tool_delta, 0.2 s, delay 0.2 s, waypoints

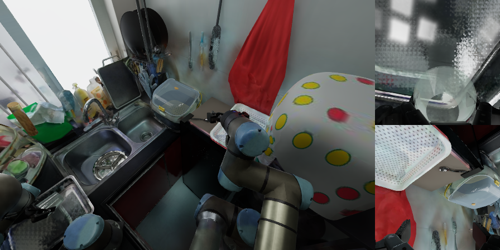R 147 486 495, -3 52 85, -100 -1 -3, 88. L -677 856 238, 27 82 50, -89 1 46, 69. Camera 1104, 0 75 66, 100 0 0

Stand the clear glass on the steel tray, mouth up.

L476500499500536495459
